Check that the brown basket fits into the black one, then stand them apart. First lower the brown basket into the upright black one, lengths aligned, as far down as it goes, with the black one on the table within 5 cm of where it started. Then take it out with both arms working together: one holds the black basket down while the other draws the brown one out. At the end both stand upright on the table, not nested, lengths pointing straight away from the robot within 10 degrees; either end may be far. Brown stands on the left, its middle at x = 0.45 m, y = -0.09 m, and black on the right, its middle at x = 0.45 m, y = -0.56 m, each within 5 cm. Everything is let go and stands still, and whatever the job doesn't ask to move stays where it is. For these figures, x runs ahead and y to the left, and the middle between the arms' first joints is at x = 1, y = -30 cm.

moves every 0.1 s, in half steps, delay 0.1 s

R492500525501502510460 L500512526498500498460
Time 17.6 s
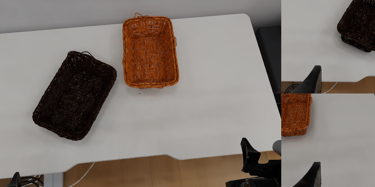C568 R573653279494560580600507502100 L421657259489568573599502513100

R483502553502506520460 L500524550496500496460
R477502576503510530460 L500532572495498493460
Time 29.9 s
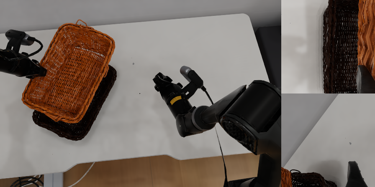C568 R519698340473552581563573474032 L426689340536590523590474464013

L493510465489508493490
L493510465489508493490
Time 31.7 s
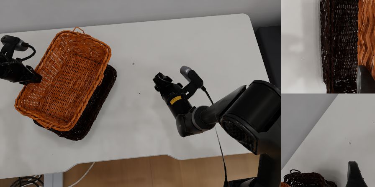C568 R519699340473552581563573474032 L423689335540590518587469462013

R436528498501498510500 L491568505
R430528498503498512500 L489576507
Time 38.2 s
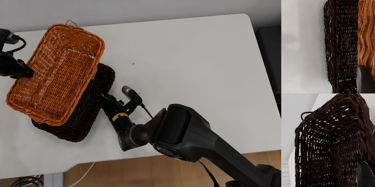C568 R471719334458546578549584477013 L419683337539590517587469463013

R495478508503502506490
R495482508504502504490
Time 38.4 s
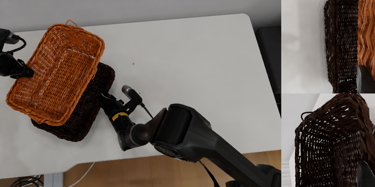C568 R470717334458546578549584477013 L419683337539590517587469462013

R497488506
R497492506
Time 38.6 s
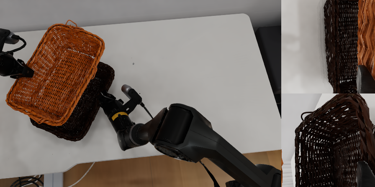C568 R470717335458545579548585477013 L419683337539590517587469462013

R498492504
R498492504
R498494504
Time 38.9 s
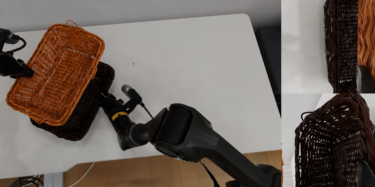C568 R470717335458545579548585477013 L419683337539590517587469462013

R498496504
R498498502
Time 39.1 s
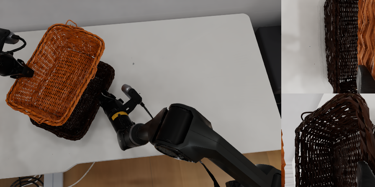C568 R470716335458544579547585478013 L419683337539590517587469462013

hold
hold
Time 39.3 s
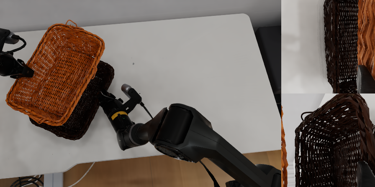C568 R470716335458544579547585478013 L419683337539590517587469462013

hold
R523500508500496500490
R547500516500494500490
R570500524500490500490
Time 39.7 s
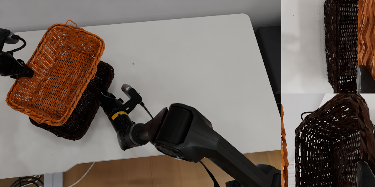C568 R471715335457544579547586478013 L419683337539590517587469462013

R584502532500490500490
R585502532500488500490
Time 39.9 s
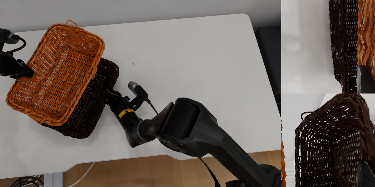C568 R477715337455544578548586480013 L419683337539590517587469462013

R582500527500488500490
R580500525500486500490
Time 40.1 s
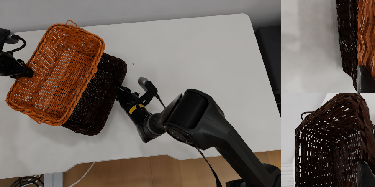C568 R484715340453544577548586481013 L419683337539590517587469462013

R580500525498486502490
R582500523498486502490
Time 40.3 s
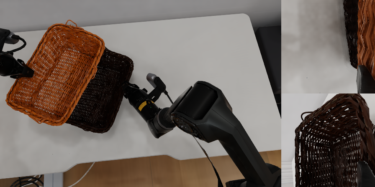C568 R490715343450543575549586483013 L419683337539590517587469462013

R582500523498488500490
R580500521498488500490
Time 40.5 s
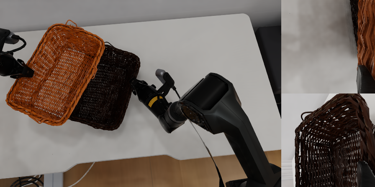C568 R497714346448543573549586484013 L419683337539590517587469462013

R580502521498488500490
R580502521498486500490
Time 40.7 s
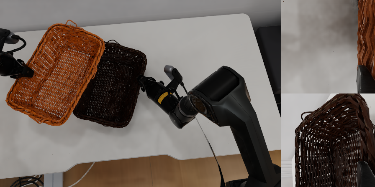C568 R503714348445543572549586485013 L419683337539590517587469462013

R583504519498486500490
R583504517498486500490
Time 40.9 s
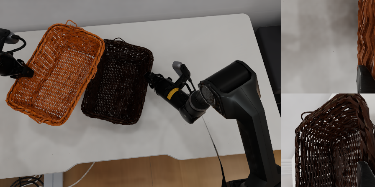C568 R509714351443543570549586487013 L419683337539590517587469462013

R581504515496488500490
R581504515496488500490
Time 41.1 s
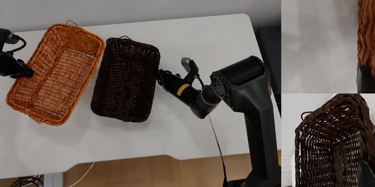C568 R516713354441543568549586489013 L419683337539590517587469462013

R581504515496488500490
R581506517496486500490
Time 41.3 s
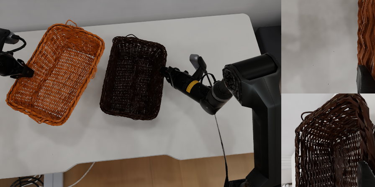C568 R523713355439542566549587490013 L419683337539590517587469462013

R581506519496486500490
R581508519494488499490 L496524502500488500490
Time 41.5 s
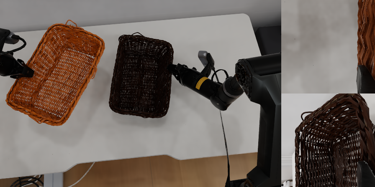C568 R529712358436541565549587493013 L419683337539590517587469462013

R581514517492488497490 L493546505500478500490
R583520515492488497490 L491568507500468500490
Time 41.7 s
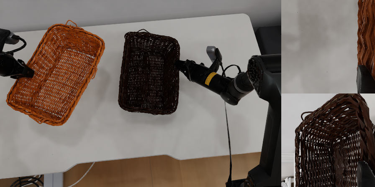C568 R535710361433540563548588495013 L419684337539590518588469464013

R583522513490488497490 L489580509500462500490
R583524512490488497490 L489586507498458498490
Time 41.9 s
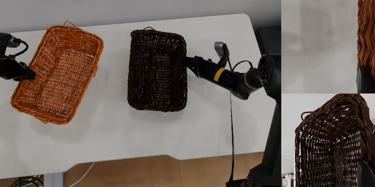C568 R541710364431540561548588498013 L418689337537590522591470470013

R583524513490490497490 L489588507498458500490
R583524513490490499490 L489586507498458500490
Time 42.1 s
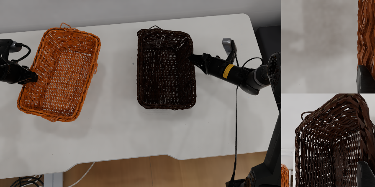C568 R548710366429540558549587499013 L417696338535590525593469480013

R585524514490490499490 L491586505498458500490
R585524516490490499490 L496586504498458500490
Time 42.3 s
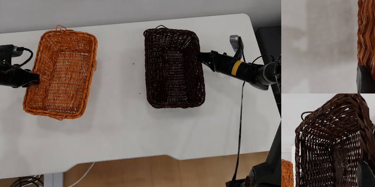C568 R555710368428541556549587501013 L416702338532590529595469491013

R581520515492490501490 L496586502498458500490
R575532513492492503490 L496586500500470502490
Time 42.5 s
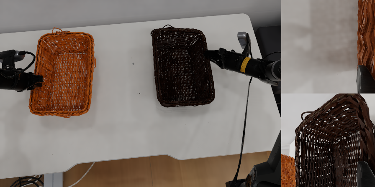C568 R562711371426542553550586502013 L416709339529590532595469502013

R569546510492494503490 L496584498500482502490
R548558502492498503490 L498572496500494504490
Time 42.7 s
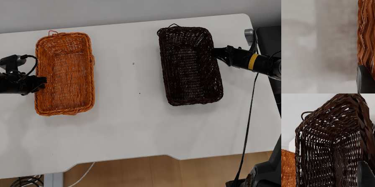C568 R568712373425542551550587503013 L416715340526590535594469511013

R528562497492500503490 L501560494
R513548493494502503528 L503538492498502502534
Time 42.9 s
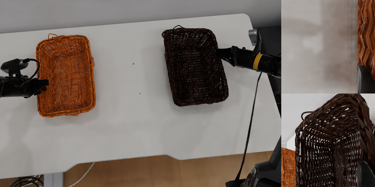C568 R572716374424542550550587503013 L415721340524590537594469513013

R505530492494502503528 L503522490496502502534
R505520492496502502522 L503512490496502502526
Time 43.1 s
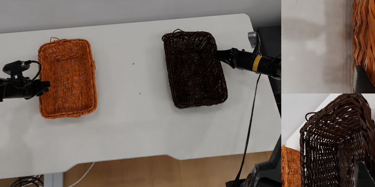C568 R572718374423541549548587503027 L415723340524590537594469513029

R509524493 L503512488496502502506
R511528493494504497500 L503512490
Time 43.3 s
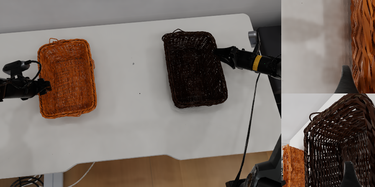C568 R571717374422540549547588503040 L415723340524590537594469513045

R511528493494504497500 L503512490
R509526493494504497500 L501512490
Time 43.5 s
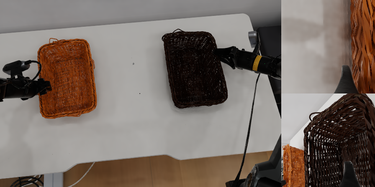C568 R571717374422540549547588503040 L415723340524590537594469513045

R529508489499508494515 L494484479498502502524
R547490486503510488515 L487454471498500502524
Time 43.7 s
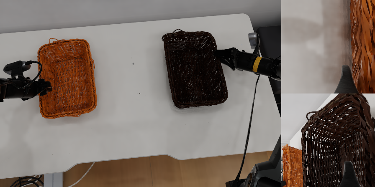C568 R572719373423540549547588501044 L416723340524590536594470512051

R541486488505508490508 L486454475498500500513
R543454492509510487500 L488428479
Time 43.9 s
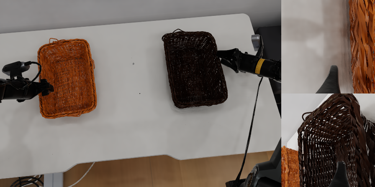C568 R576718372425542551549587500054 L415720338523590536595471512068

R539428491509512485500 L490408477
R533404493512516481500 L494394479
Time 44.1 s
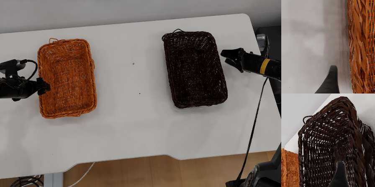C568 R579715371427543553551586501055 L414714337523590536595471511069

R526390498514518481500 L495396484
R514424501509514487500 L499432490
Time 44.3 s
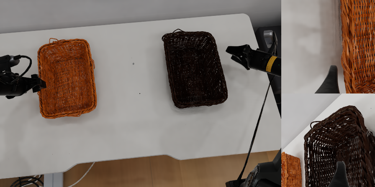C568 R582707371432544558555583501055 L413706336524590536595471511069

R508462501505508492500 L498462496
R504492498 L496484498
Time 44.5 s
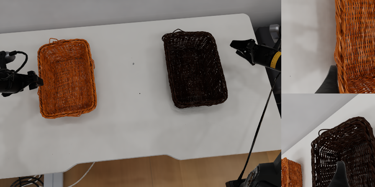C568 R583700371435545562558581502055 L413701335524591535595470512069

L496490498
L496490500
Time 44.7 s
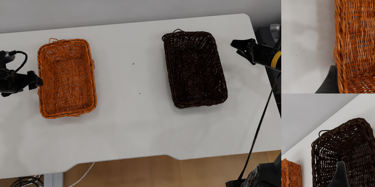C568 R583700371436545562558581502055 L413700335524591534595470512069

L498492502
L498494502
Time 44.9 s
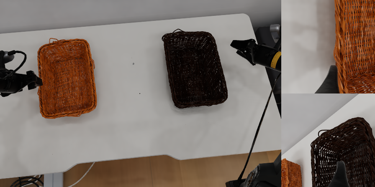C568 R583700371436545562559581501055 L413700335525591535595470512069

L500498500
hold
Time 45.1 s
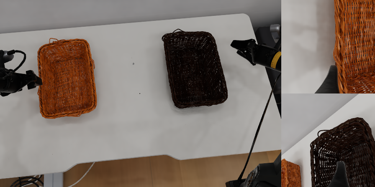C568 R583700371436546562559581501055 L413699335525590535595470512069

hold
hold
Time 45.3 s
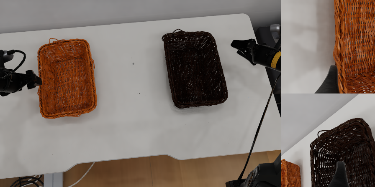C568 R583700371436546562559581501055 L413699335525590535595470512069

hold
hold
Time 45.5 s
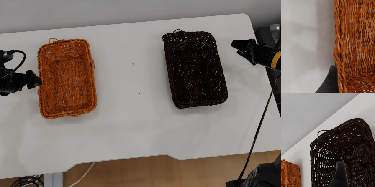C568 R583700371436546562559581501055 L413699335525590535595470512069

hold
hold
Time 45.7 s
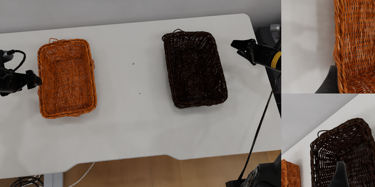C568 R583700371436546562559581501055 L413699335525590535595470512069

hold
hold
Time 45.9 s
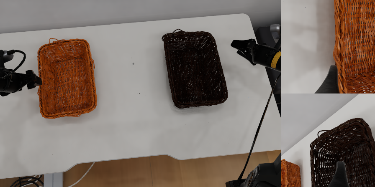C568 R583700371436546562559581501055 L413699335525590535595470512069

hold
hold
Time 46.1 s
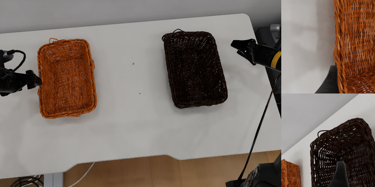C568 R583700371436546562559581501055 L413699335525590535595470512069

hold
hold
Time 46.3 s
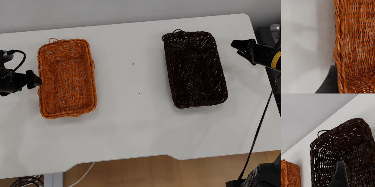C568 R583700371436546562559581501055 L413699335525590535595470512069

done
